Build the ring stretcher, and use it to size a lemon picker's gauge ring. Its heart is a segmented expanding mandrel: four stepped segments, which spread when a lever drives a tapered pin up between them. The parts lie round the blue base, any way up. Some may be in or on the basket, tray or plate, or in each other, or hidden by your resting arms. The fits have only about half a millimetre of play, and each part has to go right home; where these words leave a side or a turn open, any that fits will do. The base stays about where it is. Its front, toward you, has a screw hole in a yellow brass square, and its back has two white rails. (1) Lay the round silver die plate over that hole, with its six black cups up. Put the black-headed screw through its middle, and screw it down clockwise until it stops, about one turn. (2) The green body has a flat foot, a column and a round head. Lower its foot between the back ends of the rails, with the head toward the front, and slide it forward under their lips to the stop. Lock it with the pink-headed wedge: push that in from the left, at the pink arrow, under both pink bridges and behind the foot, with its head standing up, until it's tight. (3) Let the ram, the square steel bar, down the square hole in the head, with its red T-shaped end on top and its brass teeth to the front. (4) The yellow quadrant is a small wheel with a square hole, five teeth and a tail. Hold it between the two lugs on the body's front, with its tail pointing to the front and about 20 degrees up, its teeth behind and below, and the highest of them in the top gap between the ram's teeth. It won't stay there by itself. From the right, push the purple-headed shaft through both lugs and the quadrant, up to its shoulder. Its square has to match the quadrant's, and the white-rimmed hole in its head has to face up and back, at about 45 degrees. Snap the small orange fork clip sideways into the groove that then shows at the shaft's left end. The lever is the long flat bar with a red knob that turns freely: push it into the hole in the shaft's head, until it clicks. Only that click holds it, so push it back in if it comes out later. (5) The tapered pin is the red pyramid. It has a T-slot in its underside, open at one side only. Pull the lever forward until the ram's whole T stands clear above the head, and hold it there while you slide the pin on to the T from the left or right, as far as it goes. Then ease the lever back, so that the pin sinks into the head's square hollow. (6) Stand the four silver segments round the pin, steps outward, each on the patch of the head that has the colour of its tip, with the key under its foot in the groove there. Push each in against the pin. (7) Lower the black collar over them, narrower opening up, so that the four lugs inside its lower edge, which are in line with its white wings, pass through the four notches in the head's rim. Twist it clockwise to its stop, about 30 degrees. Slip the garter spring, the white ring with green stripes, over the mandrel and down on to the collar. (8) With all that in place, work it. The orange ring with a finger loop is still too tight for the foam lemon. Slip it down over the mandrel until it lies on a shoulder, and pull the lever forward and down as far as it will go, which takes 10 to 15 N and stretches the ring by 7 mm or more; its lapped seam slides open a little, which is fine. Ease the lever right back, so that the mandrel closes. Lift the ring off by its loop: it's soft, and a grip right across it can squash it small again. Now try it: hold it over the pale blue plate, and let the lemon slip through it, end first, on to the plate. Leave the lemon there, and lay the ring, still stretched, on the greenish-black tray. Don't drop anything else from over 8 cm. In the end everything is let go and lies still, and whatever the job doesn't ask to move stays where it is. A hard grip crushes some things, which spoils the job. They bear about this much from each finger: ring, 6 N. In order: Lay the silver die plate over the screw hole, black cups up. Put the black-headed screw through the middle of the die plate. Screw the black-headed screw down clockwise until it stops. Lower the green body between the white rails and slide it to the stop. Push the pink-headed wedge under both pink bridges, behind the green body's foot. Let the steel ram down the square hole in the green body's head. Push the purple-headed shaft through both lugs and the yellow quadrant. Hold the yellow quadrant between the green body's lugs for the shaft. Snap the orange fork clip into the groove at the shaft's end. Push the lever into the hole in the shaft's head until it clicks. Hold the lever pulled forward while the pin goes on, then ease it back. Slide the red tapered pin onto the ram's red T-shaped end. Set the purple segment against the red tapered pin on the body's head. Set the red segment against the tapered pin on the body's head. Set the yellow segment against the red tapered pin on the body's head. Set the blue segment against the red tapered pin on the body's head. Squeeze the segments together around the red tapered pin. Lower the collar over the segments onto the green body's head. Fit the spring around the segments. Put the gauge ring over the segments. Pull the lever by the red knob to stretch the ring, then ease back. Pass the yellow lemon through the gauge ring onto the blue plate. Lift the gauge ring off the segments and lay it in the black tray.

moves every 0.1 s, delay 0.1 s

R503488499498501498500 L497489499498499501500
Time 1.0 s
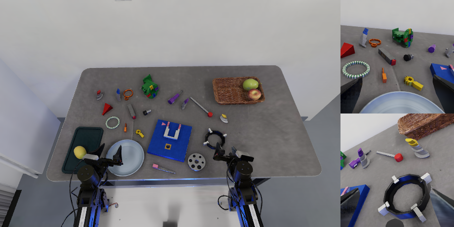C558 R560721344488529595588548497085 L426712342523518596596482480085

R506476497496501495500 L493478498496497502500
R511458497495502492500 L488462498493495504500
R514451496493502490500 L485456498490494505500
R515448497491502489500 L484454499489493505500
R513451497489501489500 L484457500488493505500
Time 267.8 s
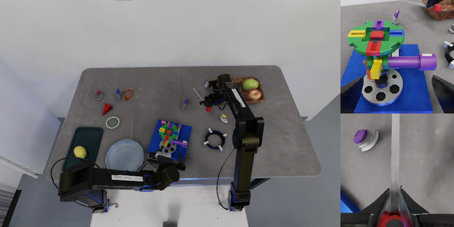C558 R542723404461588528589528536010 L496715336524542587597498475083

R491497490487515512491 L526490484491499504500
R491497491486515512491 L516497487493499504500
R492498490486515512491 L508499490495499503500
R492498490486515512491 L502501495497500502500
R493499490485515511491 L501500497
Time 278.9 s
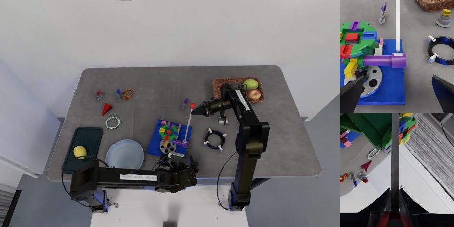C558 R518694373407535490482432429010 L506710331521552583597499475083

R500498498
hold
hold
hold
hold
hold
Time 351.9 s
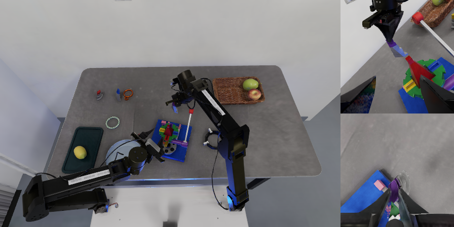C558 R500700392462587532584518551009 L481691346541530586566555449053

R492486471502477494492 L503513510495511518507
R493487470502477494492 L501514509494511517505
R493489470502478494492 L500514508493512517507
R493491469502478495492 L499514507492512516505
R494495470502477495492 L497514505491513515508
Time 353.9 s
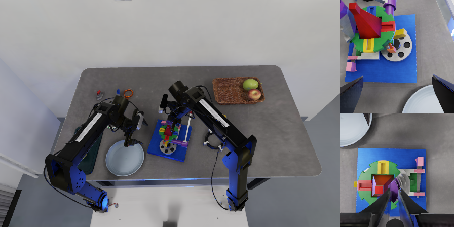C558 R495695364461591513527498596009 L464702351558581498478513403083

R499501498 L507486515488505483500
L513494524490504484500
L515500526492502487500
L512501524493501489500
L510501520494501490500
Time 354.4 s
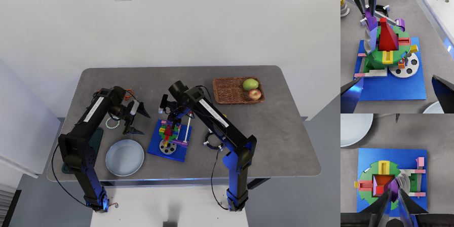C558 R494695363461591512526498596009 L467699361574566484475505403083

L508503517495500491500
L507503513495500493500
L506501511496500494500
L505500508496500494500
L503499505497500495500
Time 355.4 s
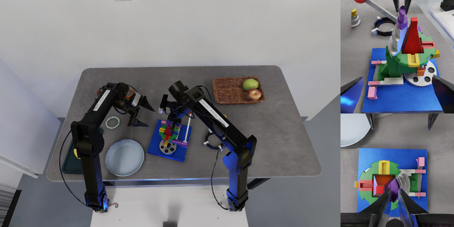C558 R494695363461591512526498596009 L471703372581555480475502403083

L502499501497500497500
L501499500498500498500
L501499499498500498500
L501498499498500498500
L501498499498500498500
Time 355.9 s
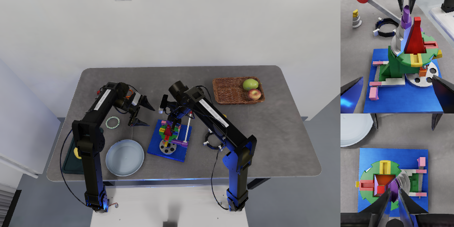C558 R494695363461591512526499596009 L471703373582553480475502403083

L501498499497499498500
L501498499497499498500
L501498499498500498500
L501498499
L501498499498500498500
L501499499497499498500
L501499499497499498500
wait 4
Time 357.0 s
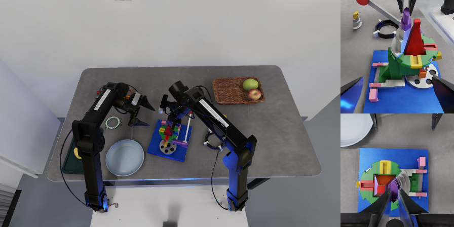C558 R494695363461591512526499596009 L471702373583552480475502403083

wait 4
R500501501
R500502501499500500492
R500503501
R500504501
R501504501
R501503501500500501492
R500502501
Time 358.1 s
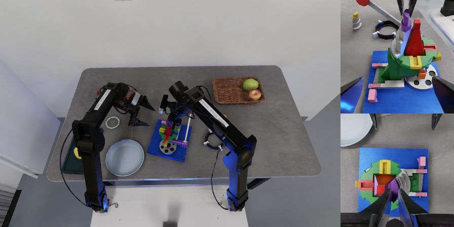C558 R495695363460591511526499596009 L471703373583551479476501403083

R500502501
R500502501
R500502501
R500502501
R500502501
hold
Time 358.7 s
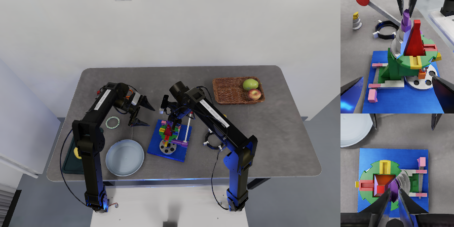C558 R495695363460591512526499596009 L471703373583551479476501403083

hold
R500500500
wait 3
R502503500
R503506499499500498492
R503505499
R503505499
R502505499
R501505500
R501505500
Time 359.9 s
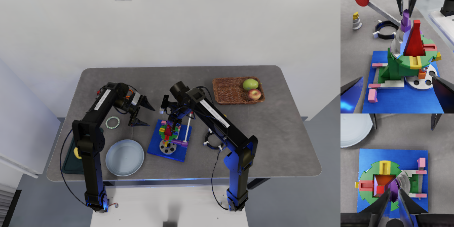C558 R495696363459590512526499597009 L471703373583551479476501403083

R502505499
R503505499
R503505499
R504505499
R504505498
R505505498
R505505498498501497492
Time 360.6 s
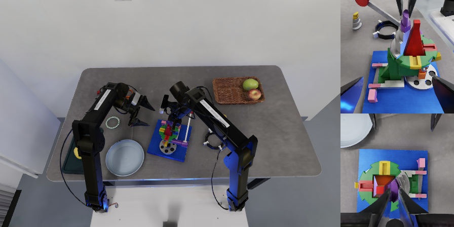C558 R495696363459590512526499597009 L471703373583551479476500403083

R506505498498501497492
R505505498498501497492
R504505498498501497492
R504505499498501497492
R504505499499501497492
R504505498
R504505498
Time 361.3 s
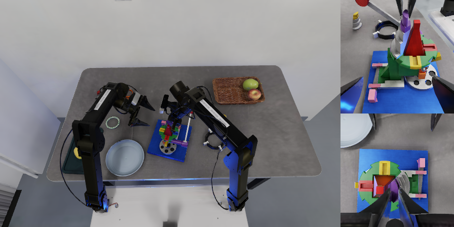C558 R494696363459590512526499597009 L471703373583551479476500403083

R504505499499501497492
R504505499498501497492
R504505499498501497492
R504505498
R504505498
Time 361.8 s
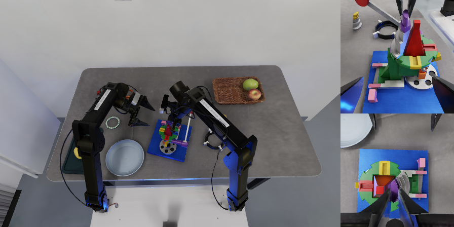C558 R494696363459591512526499597009 L471703373583551479476500403083

R504505498
R504505498
R504505498
R504505498
R504504499
R503505497
R503505495499502498492
R502505494499502497492
R502505493499502497492
R502505495498502498492
R502505496498501498492
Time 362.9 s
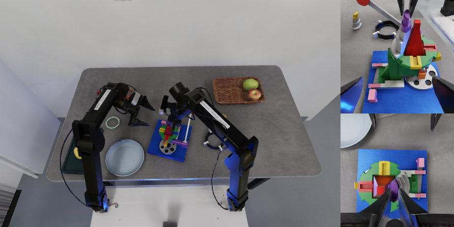C558 R494696363460590514527497596009 L471703373583551479476500403083

R502505496497501498492
R502505496497501498492
R502505496497501498492
R502505495497501498492
R502505495497501498492
R502505496
R501502498499500499492
R500500500500500500492
R500500499500500500514
R500501498499500500509
R501501499499500500506
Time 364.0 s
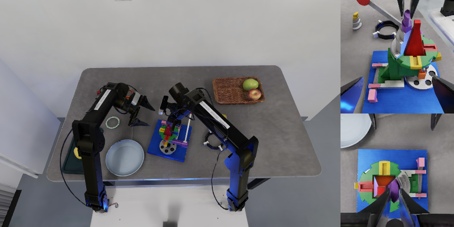C558 R494696363460591513528498596014 L471703373583551479476500403083

R501497500
R501496500
R501497500
R501496500
R501496500
R501496500
R501496500
R501496500
R501497500
R501497500
R501497501
R501498500
R500498500
R500498501
R500498501
R500498501
R500498501
R500498501
R500498500
hold
R503492500
R505484499
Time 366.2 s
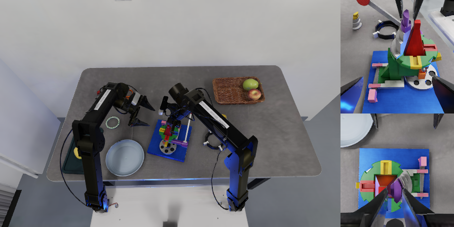C558 R494696362460591513528499596017 L471703373583551479476500403083

R508477497
R510475495
R509482496
R506491496
R503499498
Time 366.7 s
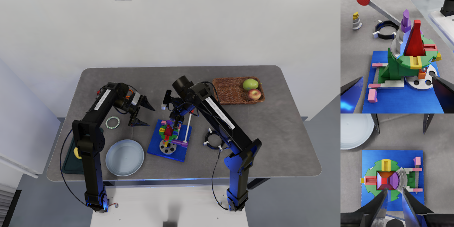C558 R497685362459590514529498596017 L471703373583551479476500403083

R501501499
hold
hold
hold
hold
hold
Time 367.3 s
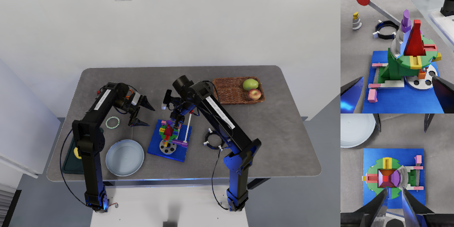C558 R498685361460591513528498596017 L471703373583551479476500403083

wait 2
L497505503499498504500
L495510507497496508500
L490519512495493513500
L487523516494490516500
L485524519494488518494
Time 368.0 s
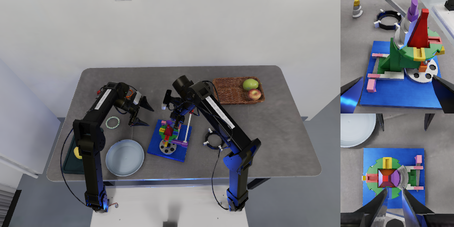C558 R498685361460591513528498596017 L469707375579559481481493402083

L484523520495486518494
L483522520495485517492
L483521521496485517495
L482521522496484516494
L482519522497483516500
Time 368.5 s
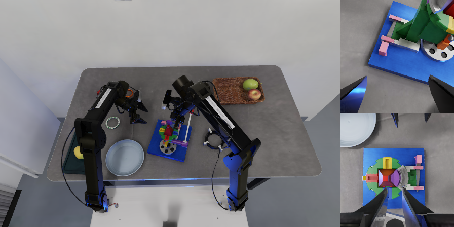C558 R498685361460591513528498596017 L462717383564576489506482402074

L481517523498482515494
L481516523499482514500
L480514524500482514495
L480514524500481513500
L480512524501480513495
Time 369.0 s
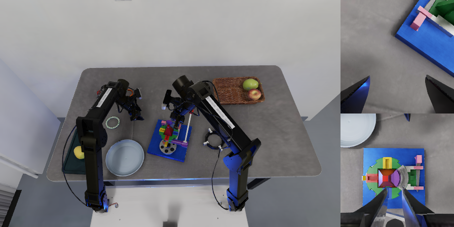C558 R498685361460591513528498596017 L453725391547588500535481408066

L479511524501480512500
L479509525502480512495
L478509525503479511500
L478507524504479511495
L478506524505479510500
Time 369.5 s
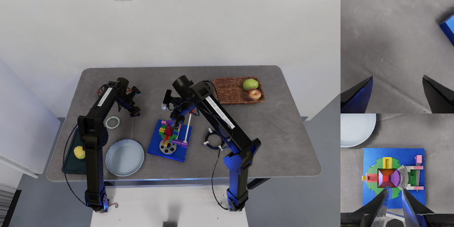C558 R498685361460591513528498596017 L444730400528595511564490424059

L478505524505479509494
L478504525506479509500
L478502524507478509495
L478501524508478509500
L478499523508478508495
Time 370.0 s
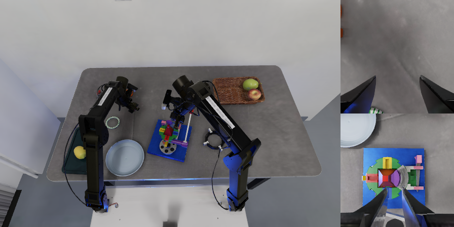C558 R498685361460591513528498596017 L435733408509597522585504447052

L477499523508478507500
L477498522509478507495
L477497522510479507500
L478495521511479506500
L477494521512478506500
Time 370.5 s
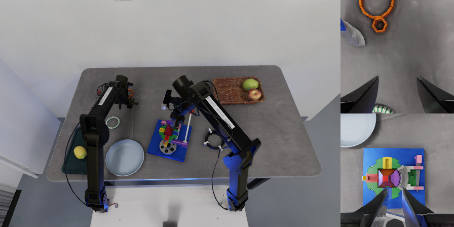C558 R498685361460591513528498596017 L426733415490595531596517477045

L477494520512478506500
L477493520512479506500
L477492519513479505500
L477491518514479505500
L477490517514479505500
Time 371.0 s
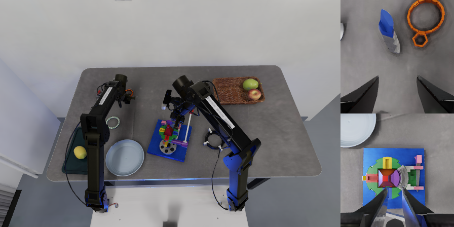C558 R498685361460591513528498596017 L416732422472588538596526510045

L478490516515479505500
L478488515515479505500
L478488514516479505500
L478488512516480504500
L479487512517480504500
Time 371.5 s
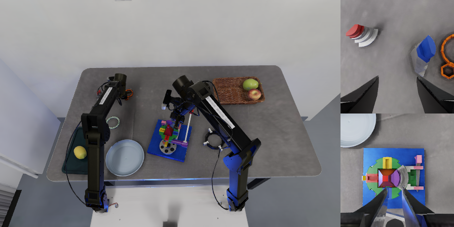C558 R498685361460591513528498596017 L408729426455578543587527542045

L479487511517480504500
L479487510517480504500
L479485509518481504500
L480483509518481504500
L481484507518481504500
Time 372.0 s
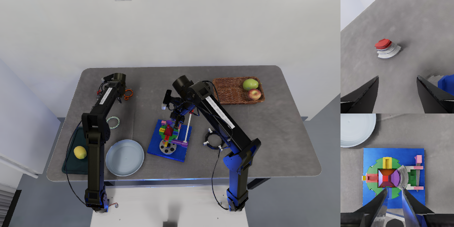C558 R498685361460591513528498596017 L400725429440567544570518569045

L481485505518482504500
L483490504517484504500
L486495504515487504500
L490499503511490503500
L493501502507494502500
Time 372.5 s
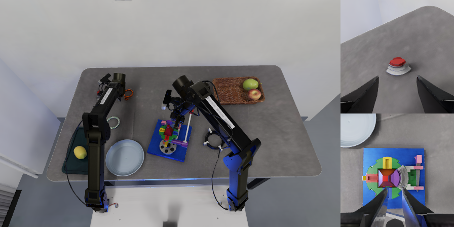C558 R498685361460591513528498596017 L394722431428555543553504585045

L495501502505496502500
L495503502504497503500
L496501502504497503500
L497499501503497502500
L497496501503498502500
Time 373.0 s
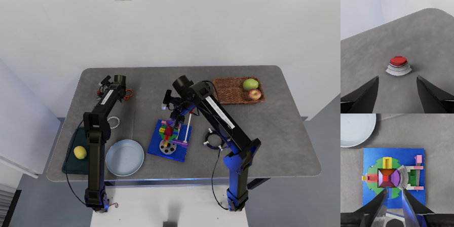C558 R498685361460591513528498596017 L393725431427554542551501586045

L497496501502498502500
L497495501502498502500
L497495501502498502500
L497496501502498502500
L497496501502498502500
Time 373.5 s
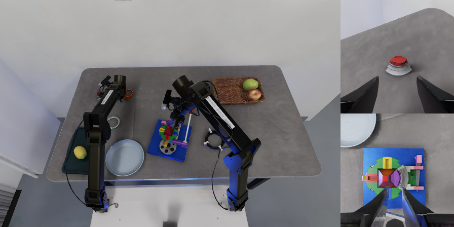C558 R498685361460591513528498596017 L393725431427554542550501586045

L497496501502498502500
L497496501502498502500
L497496501502498503500
L497496501502498503500
L497496501502498502500
L497496501503498502500
L497496501502498502500
L497495501502498502500
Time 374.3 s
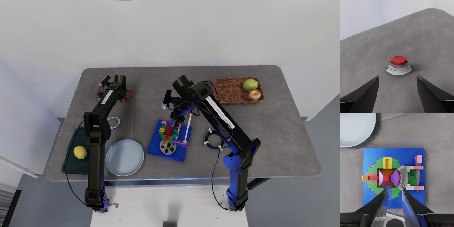C558 R498685361460591513528498596017 L393725431427554542550501587045

L497495501503498502500
L497496501502498502500
L497495501502499502500
L497495501503499502500
L497495501503498502500
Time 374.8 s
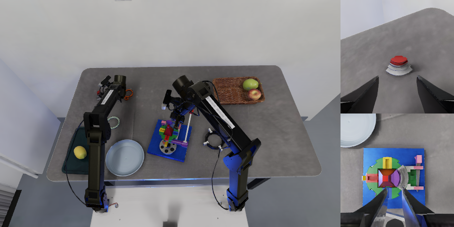C558 R498685361460591513528498596017 L393726431427554542550501587045

L498492502503498502500
L498491502503498502500
L498494501502499502500
L498495501502499502500
L498494501502498502500
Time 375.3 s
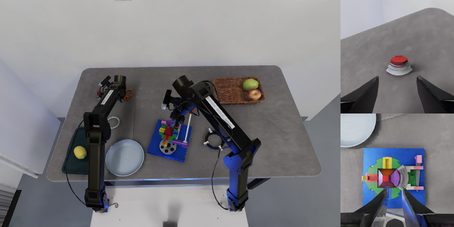C558 R498685361460591513528498596017 L393726431427554542550501587045

L498493501503498502500
L498494501503498502500
L498495501502499502500
L498494502503499502500
L498494502503498502500
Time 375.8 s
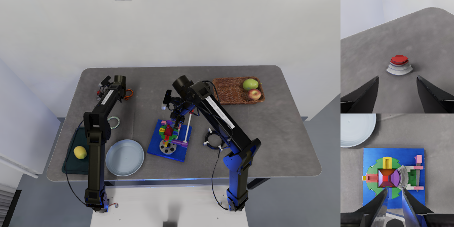C558 R498685361460591513528498596017 L393726431427554542550501587045

L498493502503498502500
L492495505503499502500
L486500508502499503500
L481504512502498503500
L480507513502498502500
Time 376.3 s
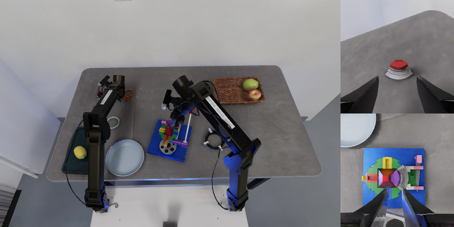C558 R498685361460591513528498596017 L390726433426553542549500587045

L482506512
L484505511
L487503509
L491502508
L495498506
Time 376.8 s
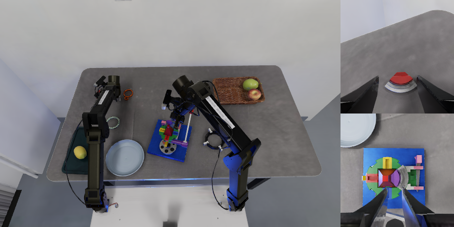C558 R498685361460591513528498596017 L383731436426553541549501587045

L497497504
L498496502502500502460
L498496502502500502460
L498496502502499502468
L498495502502499501470
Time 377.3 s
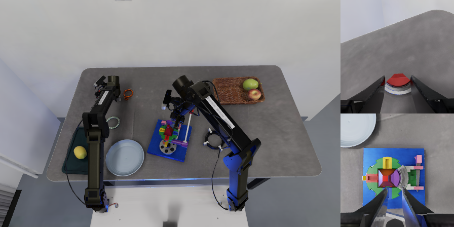C558 R498685361460591513528498596017 L383731437426552542550501587030

L498495502502499501470
L498495502502499501470
L498488501503499502490
L498481501503498502490
L498470501503498502490
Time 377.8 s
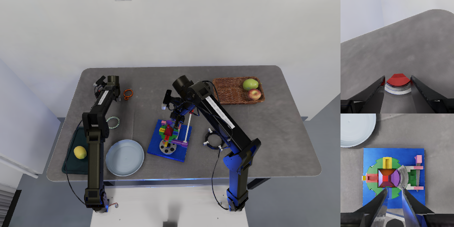C558 R498685361460591513528498596017 L383731437426553542550501587030

L498460502503498502490
L498467501503498502490
L498476500503498502490
L498488499502498502490
L498489501503498502490
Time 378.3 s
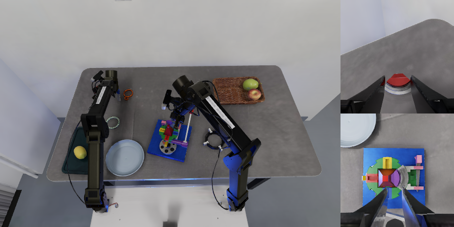C558 R498685361460591513528498596017 L383722437426553542550502587030

L498489502504498502490
L498490502504498502490
L498491501503498502490
L498491502503499502490
L498491502504499502490
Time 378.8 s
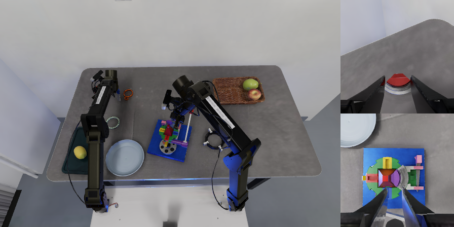C558 R498685361460591513528498596017 L383721437426553541550502587030

L498491502504498502490
L498488502504498502490
L497487502504498502490
L498491501503498503490
L498491502503498503490
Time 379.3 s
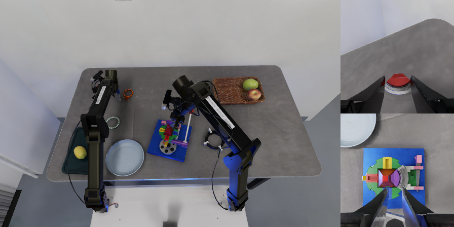C558 R498685361460591513528498596017 L383721437427554542550502586030

L497490502504498503490
L497490502504498502490
L497491501504498502490
L497490502504498502490
L497489502504498503490
L497488502504498503490
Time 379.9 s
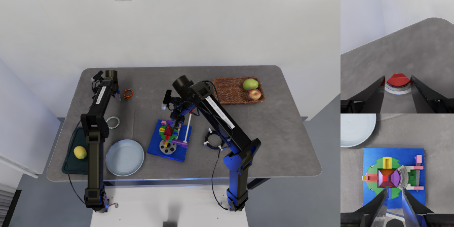C558 R498685361460591513528498596017 L383722437427554542550502586030

L497489502504498502490
L497489502504498502490
L497489502504498502490
L497489502504498503490
L497489502503498503490
L497489502504498502490
L497490501504498502490
L497492501503498502490
L497489502504498503490
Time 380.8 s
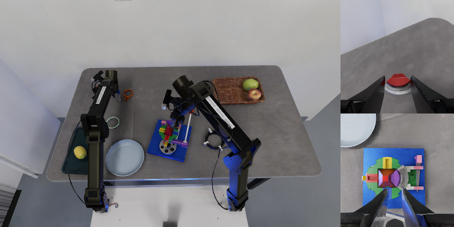C558 R498685361460591513528498596017 L383722437427554541550502586030

L497487502504498503490
L497489502504498503490
L497488502504498502490
L497488502504498502490
R502501499501500503510 L509484500503500502490
R504502499501501507510 L520480499502503501490
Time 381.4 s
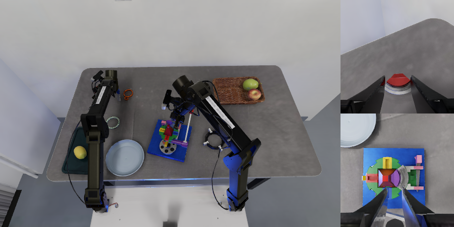C558 R498686361460591513528499596019 L383722437427554542550502586030

R505500499502501511526 L530475496502505500490
R504499499503500513520 L536473496502507500490
R503500498503500512512 L534475495501506500490
R503501497504500512521 L532476493501506500490
R504502495504500513520 L531477490501506500490
